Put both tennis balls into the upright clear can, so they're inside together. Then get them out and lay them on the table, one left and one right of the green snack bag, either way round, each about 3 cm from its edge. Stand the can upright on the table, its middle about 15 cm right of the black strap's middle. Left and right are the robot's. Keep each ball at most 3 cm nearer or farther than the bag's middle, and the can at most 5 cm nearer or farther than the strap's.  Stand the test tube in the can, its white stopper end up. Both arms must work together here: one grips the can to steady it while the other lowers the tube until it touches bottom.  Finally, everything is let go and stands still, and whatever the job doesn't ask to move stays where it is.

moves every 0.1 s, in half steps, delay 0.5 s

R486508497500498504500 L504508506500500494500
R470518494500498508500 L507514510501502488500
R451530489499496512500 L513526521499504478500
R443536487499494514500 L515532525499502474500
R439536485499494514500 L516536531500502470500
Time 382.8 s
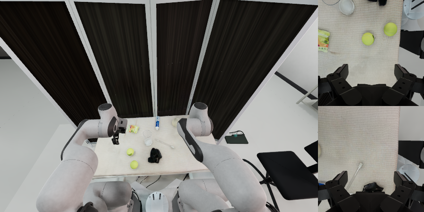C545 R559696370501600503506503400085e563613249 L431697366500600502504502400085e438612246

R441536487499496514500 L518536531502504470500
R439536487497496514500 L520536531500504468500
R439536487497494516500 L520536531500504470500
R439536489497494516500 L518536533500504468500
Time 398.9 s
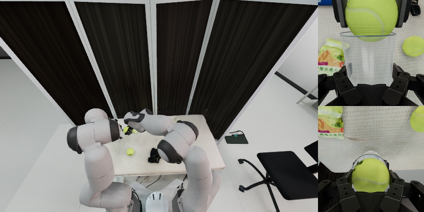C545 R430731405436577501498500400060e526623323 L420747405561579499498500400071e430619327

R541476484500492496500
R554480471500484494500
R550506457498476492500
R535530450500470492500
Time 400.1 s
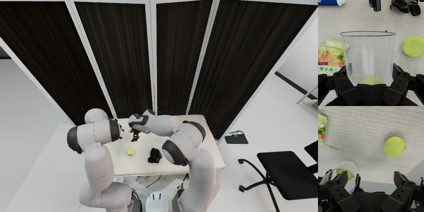C545 R443736390446583484529501404085e531619319 L420747405561579499498500400071e430619327

R507520482502488496500
R505514488502492496500
R505512490500494496500
R505510488500494498500
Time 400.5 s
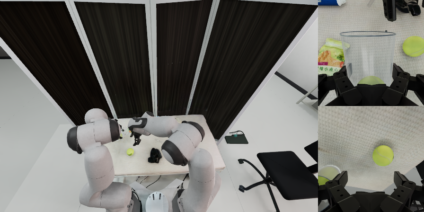C545 R446742383452585478543501410085e530619319 L420747405561579499498500400071e430619327

R505510488500492498500
R505512490502494498500
R503510490502494498500
R502508494
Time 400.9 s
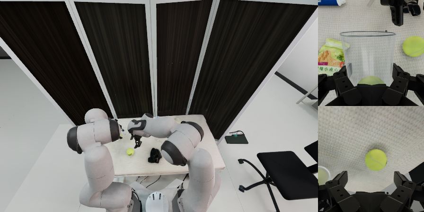C545 R447745379456586475550500413085e530620319 L420747405561579499498500400071e430619327

R502504498
hold
hold
hold
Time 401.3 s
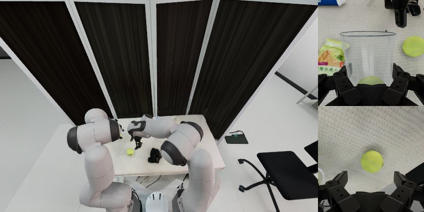C545 R448747377458587473554500416085e529620319 L420747405561579499498500400071e430619327

R496512498
R490522495
R479542489
R471554484
R469558482
R471554484
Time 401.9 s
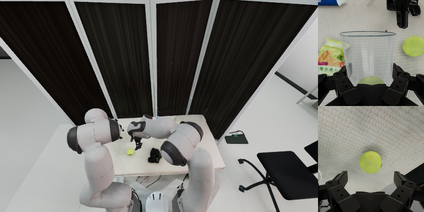C545 R448747376458587473555501416085e529620319 L420747405561579499498500400071e430619327

R473542488
R476540491
R482526493
R488516495
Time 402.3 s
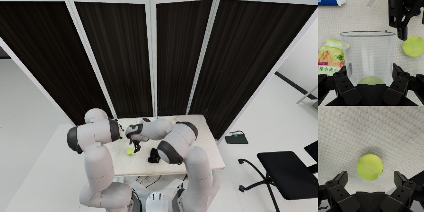C545 R444757373459587473555500417085e525624322 L420747405561579499498500400071e430619327

R494502500
hold
R498500502500500500460
R498500500500500500460
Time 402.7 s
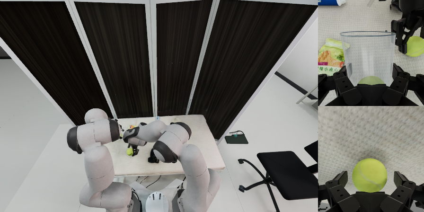C545 R440766370459587473555500417085e520629325 L420747405561579499498500400071e430619327

R498500500500500500460
R500500500500500500460
R500500500500500500460
R500500500498500500460
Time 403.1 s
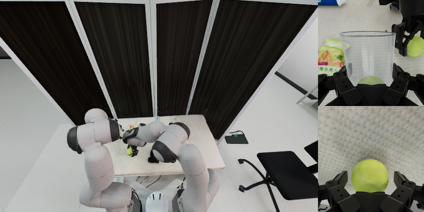C545 R439767370459587473555500417083e519630326 L420747405561579499498500400071e430619327

R500488500500500500460
R500474500500500500460
R502446504500504498490
R504430506
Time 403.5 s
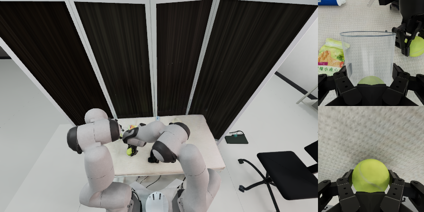C545 R439767370459587473555501417060e519630326 L420747405561579499498500400071e430619327

R505424512502510496490
R507432518502514496490
R507438522502518494490
R504438528502520492490
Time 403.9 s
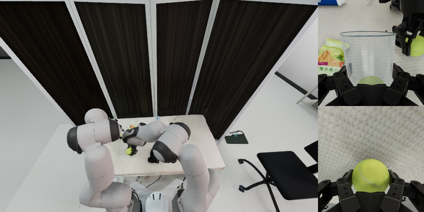C545 R438764371458587473555501416060e520629325 L420747405561579499498500400071e430619327

R504438532502522492490
R504438534502522492490
R506442538502522492490
R506444540502522492490
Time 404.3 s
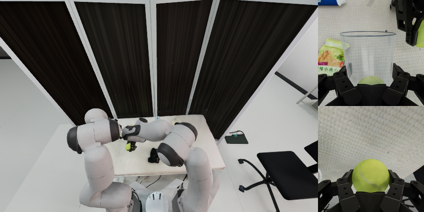C545 R439749374458588478547501412060e525622319 L420747405561579499498500400071e430619327

R504446542500524492490
R503448546500524492490
R505460556501524490490
R507468560501524490490
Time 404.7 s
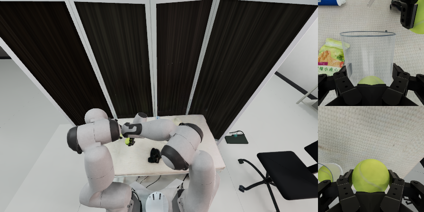C545 R439736382459590487532501405060e529618315 L420747405561579499498500400071e430619327

R497494560500522492490
R487510553500518494490
R488514533500510496490
R483514517
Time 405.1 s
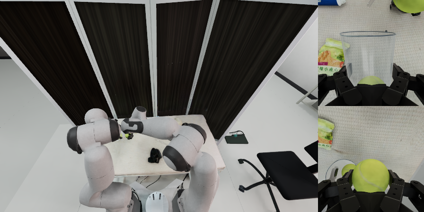C545 R440725392462592495514500401060e530617314 L420747405561579499498500400071e430619327

R482512505
R480518505500502498490
R482516507
R490506505
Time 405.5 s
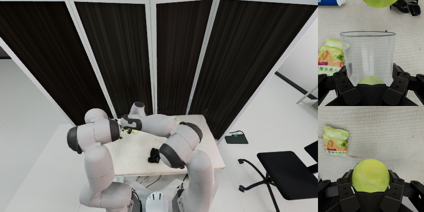C545 R439725403466594500499500400060e527620317 L420747405561579499498500400071e430619327

R494504504
R494506502
R490508501
R488508501
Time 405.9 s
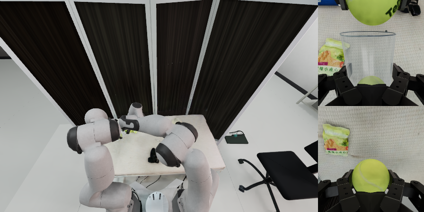C545 R435728404467594501498500400060e524623319 L420747405561579499498500400071e430619327

R488508501
R494504502
hold
R502496502
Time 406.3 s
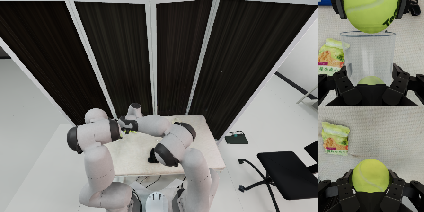C545 R433730405467594501498500400060e522624320 L420747405561579499498500400071e430619327

R502496500
hold
hold
hold
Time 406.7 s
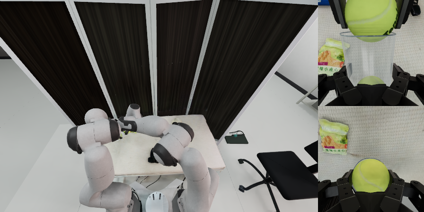C545 R431732405467594501498500400060e521626321 L420747405561579499498500400071e430619327

hold
hold
hold
hold
hold
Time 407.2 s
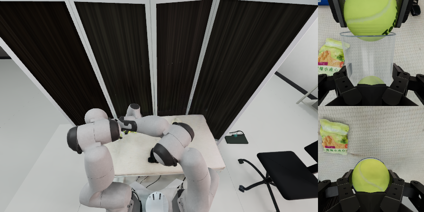C545 R431731405467594501498500400060e521625321 L420747405561579499498500400071e430619327

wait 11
R500500500500500500519
R500500500500500500519
R500500500500500500519
R500500500500500500512
R512490501
R522480501
R532492500501502512500 L496500502500502492490
R532512498501504524500 L492498502501502486490
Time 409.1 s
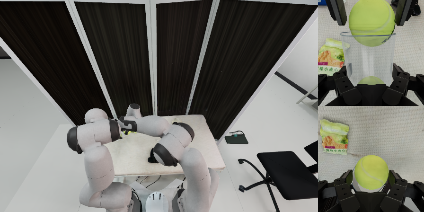C545 R432731405467594501498500400072e521625321 L420747405561579499498500400071e430619327

R514550499502504530500 L478500507500502472490
R490566501502504528500 L473500509498504462490
R472570502502504530506 L471502512498506458490
R476570503502504530506 L471502512498504460490
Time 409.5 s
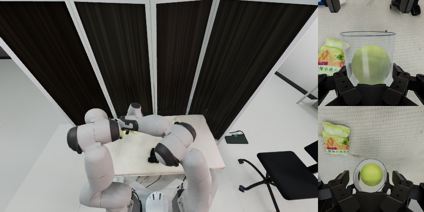C545 R434729405467594501497500400079e523624320 L420747405561580499498500400071e430619327

R482564507502506530500 L477496513498504460490
R479564509502506528500 L475496511498506460490
R478568505505504526500 L471498510498506460490
R480564507505504522500 L473498511498504462490
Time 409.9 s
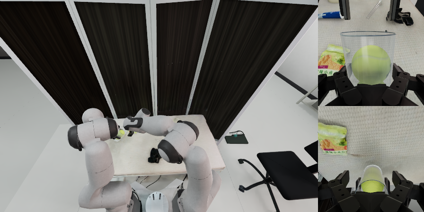C545 R436738405448586503494500400080e526624324 L416746405577564497496500400071e423627334

R488534507503504514500 L483498509499502478490
R486526505502502508500 L485504509497502482490
R482526501 L490504507497504478490
R482540503502502506500 L484512507497502474490
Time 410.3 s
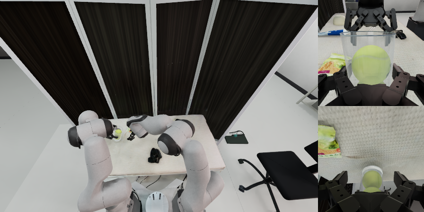C545 R432752405432574506491499400085e526632334 L411745406592539493493500400071e411641343

R492530506 L484514503499500484490
R492516506 L494504504
R492512504 L504502506
R490518503 L502512502
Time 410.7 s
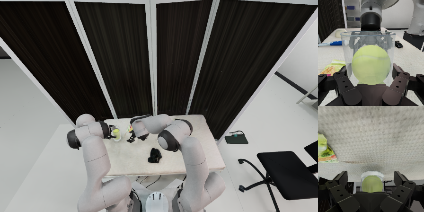C545 R430759405426567508489500401085e526638341 L408745407597524491491500400071e403651346

R492522504 L498516498
R492516506 L496512500
R492516504 L498508502
R494518502 L500510502
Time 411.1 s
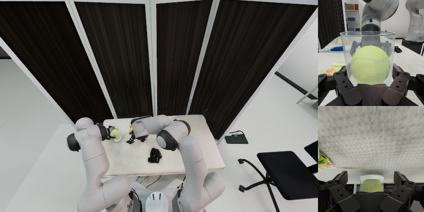C545 R428765406425565509488500401085e525643344 L406747407599512490490500400071e397661348

R496514502 L500510500
R498506504 L498506500
R500502504 L498506500
R500504502 L498506500
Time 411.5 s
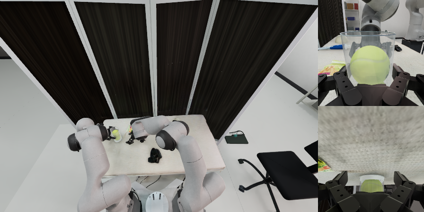C545 R426768406424565508489500401085e523646345 L406750408599513490490500401071e397663348

R500504500 L498506500
R500504500 L500506500
R500504502 L500506500
L500506500
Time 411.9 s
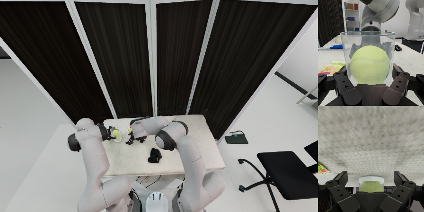C545 R425770406424565509488500401085e523648345 L406750408599512490490500401071e397664348

L500506500
L500506500
L500506500
L500506500
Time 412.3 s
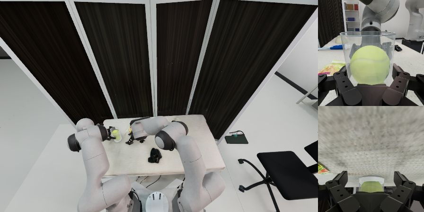C545 R425770406425565509488500401085e522648345 L406750408599512490490500401071e396664348

L500506500
L500492500
L500480500500500504490
L500460500501500516490
L502444498503500526490
L504462498504500536490
L506490496504500536490
L506512494502500536490
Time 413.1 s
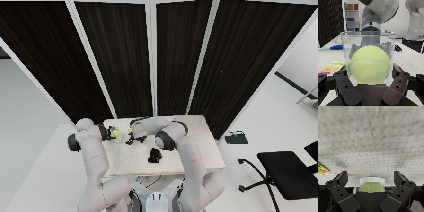C545 R425770406425565509488500401085e522648345 L406750408599513490490500401071e397662348

L504508494504500536490
L500500496506498538490
L502500494504498538490
L502510492502500538490
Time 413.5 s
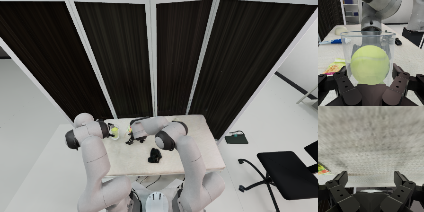C545 R425770406425565509488500401085e522648345 L405743408594534490489500401071e404648345

L504512496504500538490
L502512498504498538490
L502514494504498538490
L500516492504500538490
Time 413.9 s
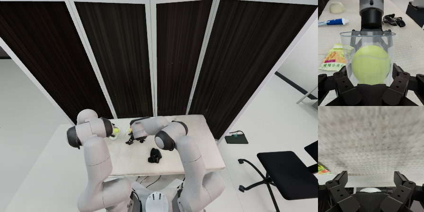C545 R425770406425565509488500401085e522648345 L404745409580559492489501401071e414636341

L500518494504500538490
L500520494504498538490
L500522494504498538490
L500524494504500538490
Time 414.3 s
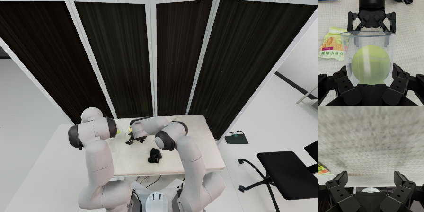C545 R425770406425565509488500401085e522648345 L404748409560580494489501401071e424627335

L498526494504498538490
L498524494504498536490
L498524492502498536490
L502516494502498534490
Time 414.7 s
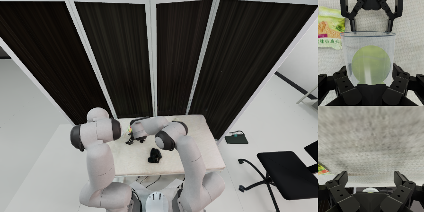C545 R425770406425565509488500401085e522648345 L403752409538593497489501401071e431622331

L504514496502500532490
L506508494502498528490
L504506492503498526490
L502504494503498524490
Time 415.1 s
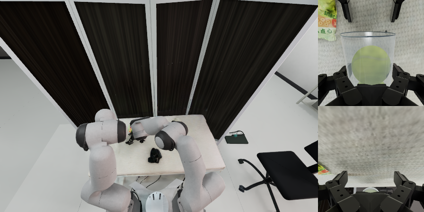C545 R425770406425565509488500401085e522648345 L403759409507600500489501401071e439621329

L502504494503498524490
L490500495501498520490
L482494497501498516490
L472490498501498512490
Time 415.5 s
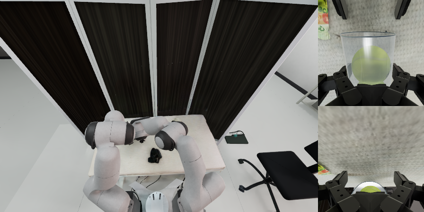C545 R425770406425565509488500401085e522648345 L404761409487599502488501401071e447622330

L470490498501498514490
L464492498501498514490
L458492502501500514490
L466494500502500508490
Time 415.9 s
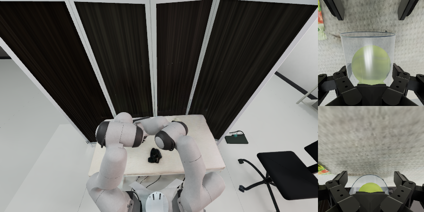C545 R425770406425565509488500401085e522648345 L404762409470595504488500401071e458625330

L472494498502498506490
L476496499500498506490
L472496498500498506490
L478496501
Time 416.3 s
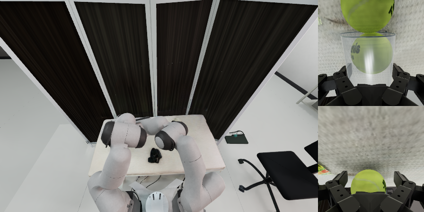C545 R425770406425565509488500401085e522648345 L397760409460592505488500401071e462627331

L484498499500498502490
L482498497500500504490
L484498499
L484498497500498504490
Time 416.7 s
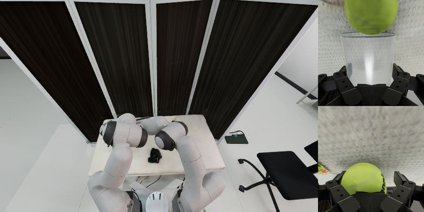C545 R425770406425565509488500401085e522648345 L391759410456590506488500401071e463629333

L484498497
L490498497
hold
hold
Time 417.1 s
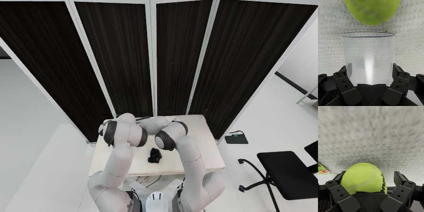C545 R425770406425565509488500401085e522648345 L387759410454589506488500401071e463630334

L500500496
L500500496
hold
hold
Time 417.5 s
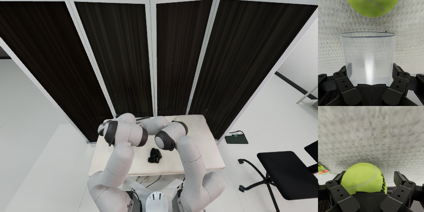C545 R425770406425565509488500401085e522648345 L385759411452588506488500401071e463631334

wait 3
L494490500
L486478501
R504498502498500492500 L490460491501498490490
R510494505499500486500 L499452480499496480490
R514486507498498472500 L518460467498494470490
R520484507496500464500 L528474463496494466490
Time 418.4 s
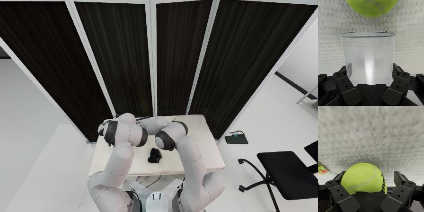C545 R425770406425565509488500401085e522648345 L385758410453588505489500401071e462630334

R518488507496500468500 L542486464498494464490
R514494503495500476500 L546488466498494464490
R512502505497500488460 L544486462500494464490
R508498504498500496460 L544486464500492462490
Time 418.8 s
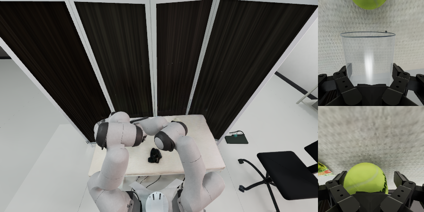C545 R427770407430570509488501401085e521647343 L384750407461592504492501400071e455623328

R500496500500500502460 L544486464502492462490
R500498500500498500460 L542486464500494462490
R502500500500500500460 L546486464502494464490
R502500500498500500460 L546486464502492464490
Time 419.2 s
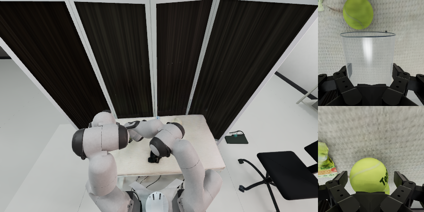C545 R429767408444582507488501401085e515643336 L391747400483598501497500400071e443614317

R502486502500500500460 L544488464504492464490
R500472502500500500460 L542488464504492462490
R494448506 L542490466506492462490
R487436509 L544490464506492464490
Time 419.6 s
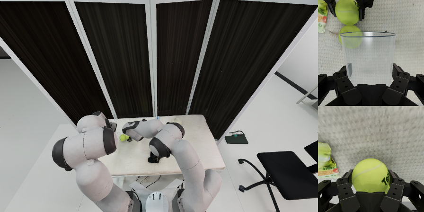C545 R430767408445583507488501401060e515643336 L401743391513599500504500400071e433609306

R475442523 L544492464506492464490
R464454532498504498490 L542490464508492464490
R454472544 L540492466508492464490
R449480547500504498490 L542494464508492464490
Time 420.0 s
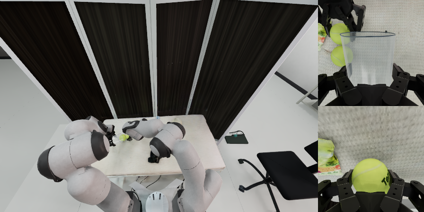C545 R430765409445583507488501401060e516641335 L410741384536593503509500400071e428607299

R447492551 L542496466508492464490
R447500551500504500490 L540496466510490464490
R447512549500506500490 L540498466510492464490
R447520549 L540500464510492466490
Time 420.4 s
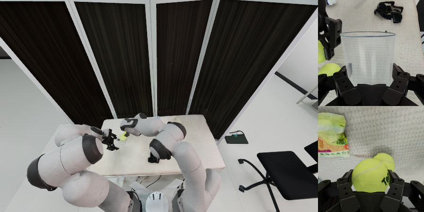C545 R424752414445583507487500401060e515639332 L420738375562578510516500401071e424607294

R449530545500504500490 L538502466510492466490
R454530544 L536500470510490468490
R472520529 L519502483507494480490
R481520517 L517502487507494484490
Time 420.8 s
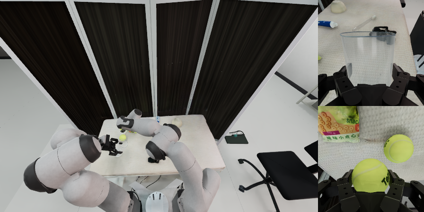C545 R413750424445583509484500401060e510649335 L430737366580558517522500402071e423607294

R485524513500502498490 L521498487507494482490
R485532515 L521504479507494480490
R487524511 L513506489505496488490
R494514506 L508500498505496490490
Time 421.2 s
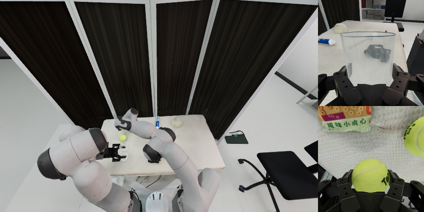C545 R404756432445583510481500402060e505664339 L438737358590536525527499404071e426609304

R498510502 L508498498504496492490
R498516502 L508502492504496492490
R496516502 L508506492504498494490
R496512504 L508502496504498492490
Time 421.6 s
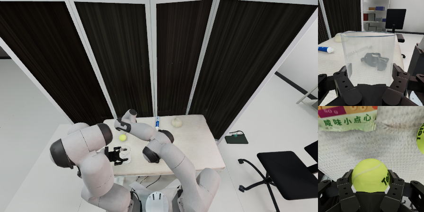C545 R402762435446584511480500402060e503673341 L443736354593524529530499404071e428612313

R498512504 L506504496504496492490
R498510502 L504504498504496494490
R498506502 L502504500
L500502504
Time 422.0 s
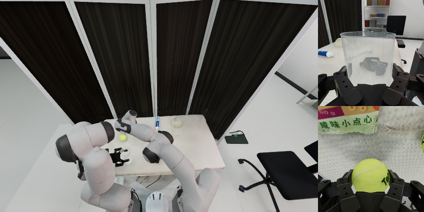C545 R401764435446584511480500402060e503676341 L445736353594518530531499405071e428614318

L498502506
L498502506
L498502504
hold
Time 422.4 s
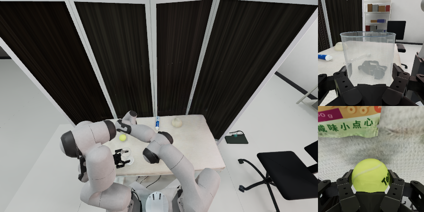C545 R401767435446584511480500402060e503679341 L447736351594512532532500405071e428617323

hold
hold
hold
R500500500500500500520
